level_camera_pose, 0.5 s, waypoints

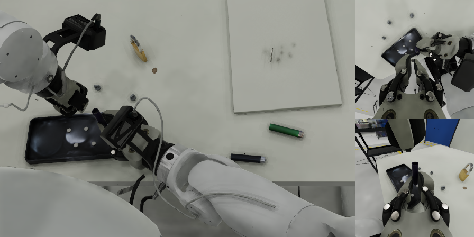R -274 793 423, -81 0 58, 58 0 81, 12. L -296 723 425, 10 98 14, 82 0 -58, 7. Camera 860, -15 87 46, 99 17 0
R431698356419500558558500581012 L426681356510598514582500442007

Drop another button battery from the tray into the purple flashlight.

R431698356419500558558500581000 L429683357510598514581500442000
